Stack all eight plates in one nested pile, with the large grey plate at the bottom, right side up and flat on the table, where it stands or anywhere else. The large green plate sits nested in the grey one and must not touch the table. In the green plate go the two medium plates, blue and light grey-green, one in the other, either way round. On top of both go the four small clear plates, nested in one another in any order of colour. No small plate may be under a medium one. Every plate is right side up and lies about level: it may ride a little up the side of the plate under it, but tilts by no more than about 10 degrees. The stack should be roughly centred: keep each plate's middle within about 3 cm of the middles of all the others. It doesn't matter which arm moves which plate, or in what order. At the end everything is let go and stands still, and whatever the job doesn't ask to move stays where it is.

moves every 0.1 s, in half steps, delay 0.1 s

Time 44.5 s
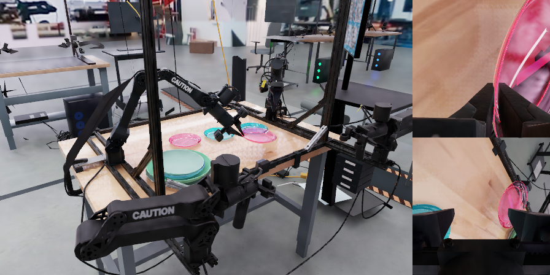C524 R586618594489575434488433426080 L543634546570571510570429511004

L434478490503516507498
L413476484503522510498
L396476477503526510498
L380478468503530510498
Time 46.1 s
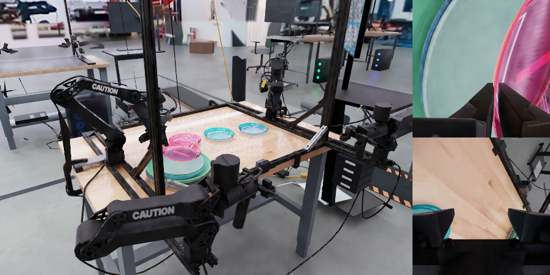C524 R586618594489575434488433426080 L463633515558573464564431465004

L490504493
hold
hold
hold
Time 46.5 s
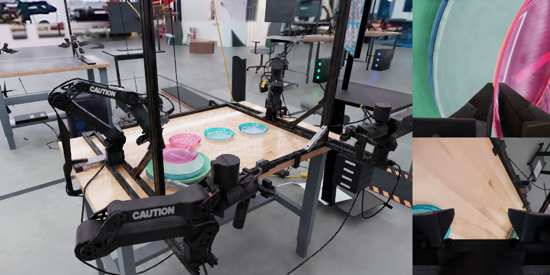C524 R586618594489574434488433426080 L461634513558572462563431464004

hold
L500510500
L501522498
L503530500501498498498
L502530501
L502532501
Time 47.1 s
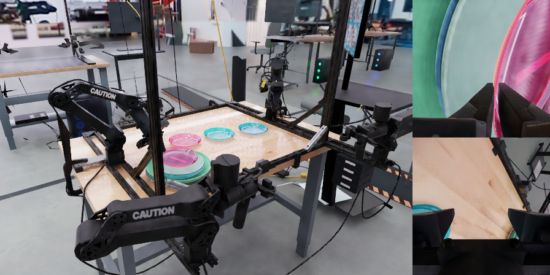C524 R586618594489574434488433426080 L461639513559572462562430464004

L502528501
L504512498502500501514
L505498496500500500511
L503490500507500510516
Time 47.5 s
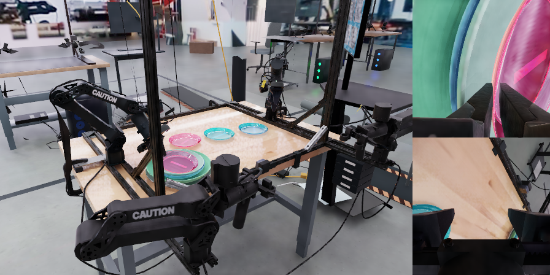C524 R586618594489574434488433426080 L462643513559572462562430464005

L498488503514500522508
L490482507519500526513
L483478510516498526509
L483442510500500503511
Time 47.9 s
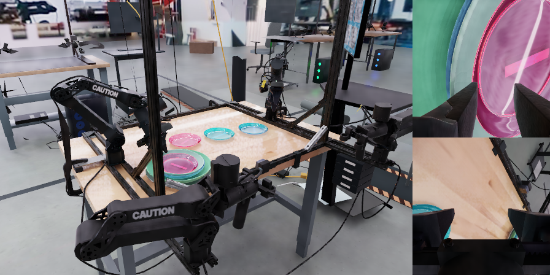C524 R586618594489574434488433426080 L461640513548582469571443458026

L486408510487500481507
L507400535490486480500
L527406559496472492500
L520446544500478500500
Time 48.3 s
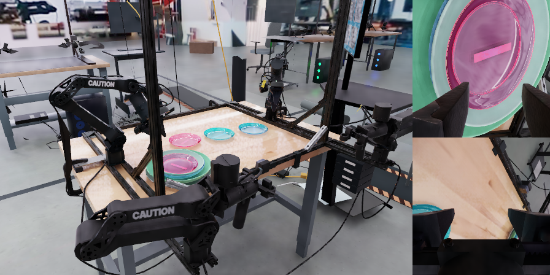C524 R586618594489574434488433426080 L460623518556577469568436464035

L507484515500494500500
hold
hold
hold
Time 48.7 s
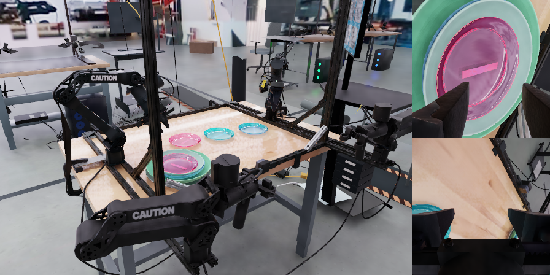C524 R586618594489574434488433426080 L462619522557577473571437469035

hold
L503502507500496500500
L510512524500488500500
L520528551500478503500
L524542576500468503500
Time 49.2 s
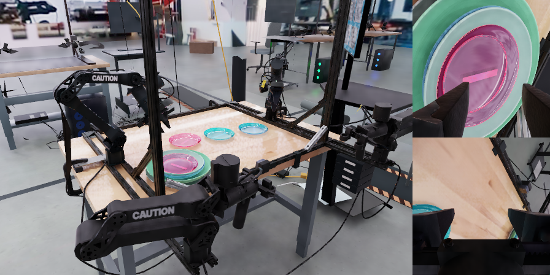C524 R586618594489574434488433426080 L464620525558577475573437473035

L520552596500458503500
L512560607500452503500
L503564613499450502500
L491566609499450502500
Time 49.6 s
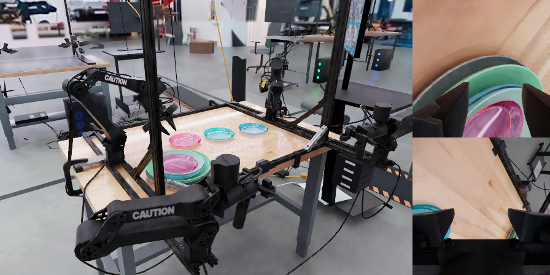C524 R586618594489574434488433426080 L467631545561579493579438495035

L478564603499450502500
L470558590499454502500
L469550574500462500500
L472538553500470500500
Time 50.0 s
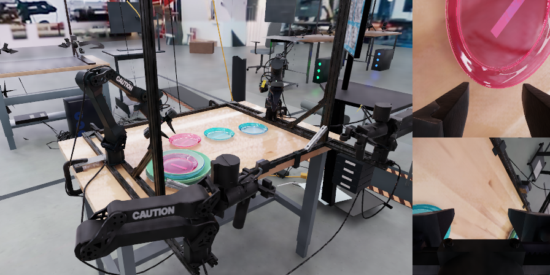C524 R586618594489574434488433426080 L463643564560579513576439521035

L481524530500482500500
L492510511500492500500
L499504502
hold
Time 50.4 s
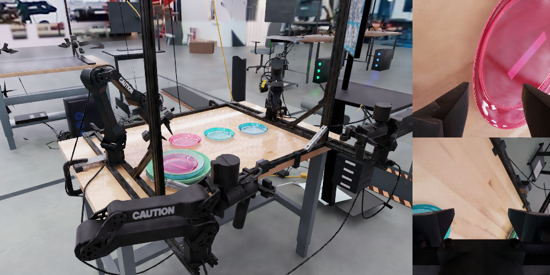C524 R586618594489574434488433426080 L460647570558579520573439529035

hold
hold
hold
L498504499499500502487
L498506499499500502487
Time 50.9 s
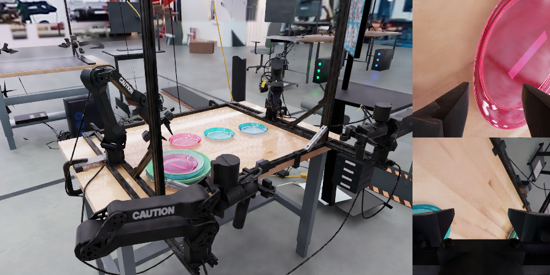C524 R586618594489574434488433426080 L460648569558579520574439529035

L497510500500500500492
L499510502
L500510500
L500508500
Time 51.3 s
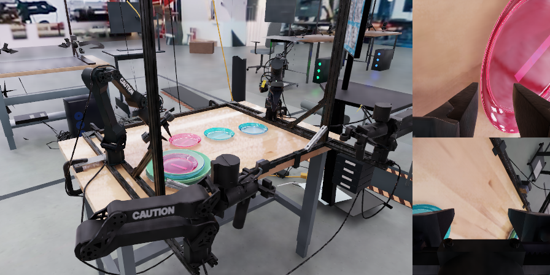C524 R586618594489574434488433426080 L459650569558579520574439530023

L500510500
L499510502
L500510500
L500508500
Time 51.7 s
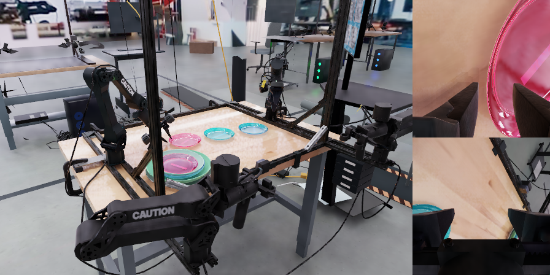C524 R586618594489574434488433426080 L459652569558579519574439530023

L500506500
L500506500
L500508500
L500508500
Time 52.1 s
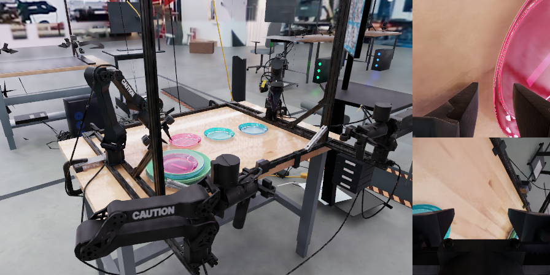C524 R586618594489574434488433426080 L459653569558579519574439530023

L500508500
L500508500
L500508500
L500500500
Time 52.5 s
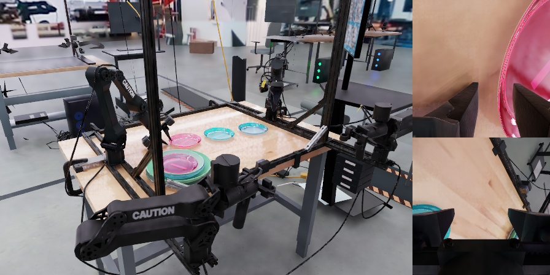C524 R586618594489574434488433426080 L459654569558579520573439529022

L500500500
hold
hold
L500498500
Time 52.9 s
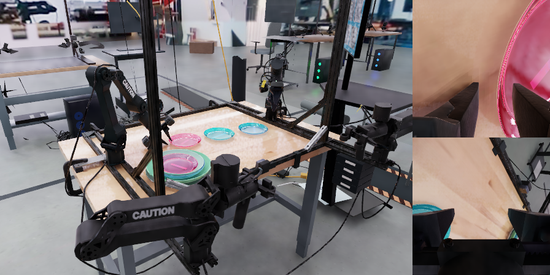C524 R586618594489574434488433426080 L459654569558579519573439529022

L500494500
L511494505
L523496509
L529496511
L521498508
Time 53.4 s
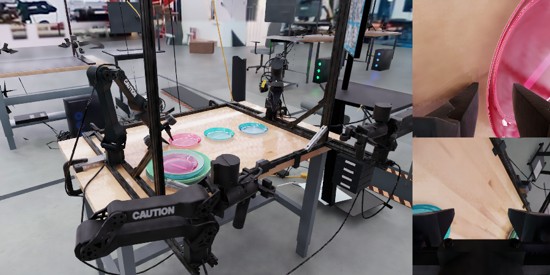C524 R586618594489574434488433426080 L462654570558580519574439529022

L509498504501500498486
L500498503501500498486
L497502500501500498484
L494506498500500500492
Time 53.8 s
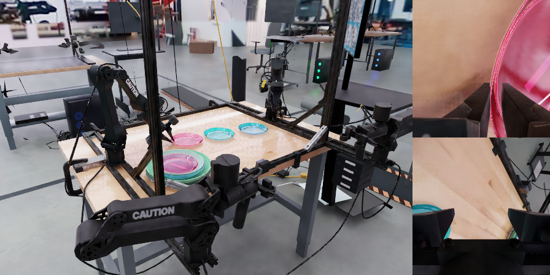C524 R586618594489574434488433426080 L463654571558579520574439530006

L497492498502500494500
L498476499505500489500
L500446500506500485500
L502424501507500480497
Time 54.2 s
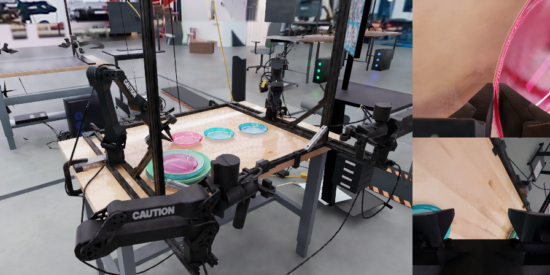C524 R586618594489575434488433426080 L463651571562576521570435528004

L512412477505514486497
L521414446502530494497
L516446460501522498497
L506482485500508500497
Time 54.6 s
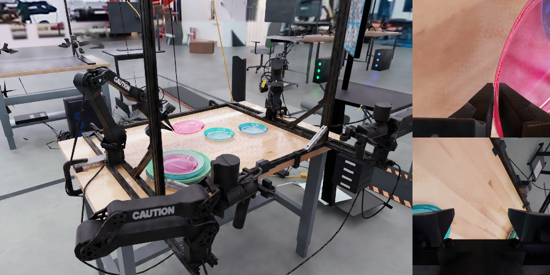C524 R586618594489575434488433426080 L465636565569571515568429520004

hold
hold
hold
hold
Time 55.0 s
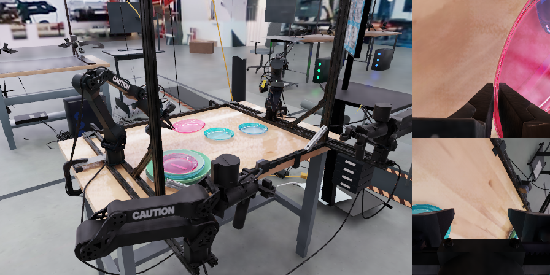C524 R586618594489574434488433426080 L466635564569571515568429519004

L503498485502508501497
L512502449500526503497
L517506401501550506497
L512506359501572506497
L499504340500582503497
